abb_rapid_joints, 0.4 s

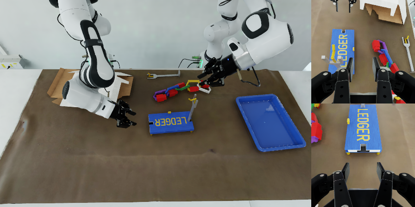R joints 6 18 7 -113 54 126 -115, 577 -125 89, -5 70 -71, 100 7 1, 56. L joints 23 -10 -32 -117 -50 101 93, 493 181 279, -7 -68 -73, -99 -4 13, 36. Camera 1041 -46 876, -58 3 -82, 2 100 2
T_ROB_R: MoveAbsJ [5.5,17.5,7.3,-112.6,54.5,125.6,-115.3], vmax, fine, tool0;
T_ROB_R: g_MoveTo 56.3;
T_ROB_L: MoveAbsJ [22.7,-10.5,-32.1,-116.5,-49.8,101.2,93.5], vmax, fine, tool0;
T_ROB_L: g_MoveTo 35.6;

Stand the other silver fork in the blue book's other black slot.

T_ROB_R: g_MoveTo 55.9;
T_ROB_L: MoveAbsJ [3.1,-30.0,-24.7,-134.0,-35.0,101.4,76.9], vmax, fine, tool0;
T_ROB_L: g_MoveTo 36.0;
